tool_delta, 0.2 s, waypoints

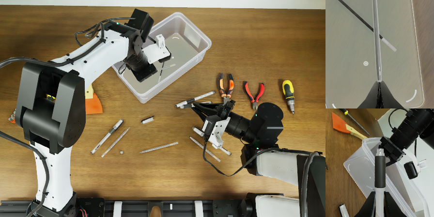R 104 606 236, -85 15 51, 24 -75 62, 10. L -43 684 386, 22 96 15, 52 1 -85, 1. Camera 747, 1 93 36, 100 -1 0

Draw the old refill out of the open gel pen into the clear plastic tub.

R500500500500500500490 L498501502499500500515
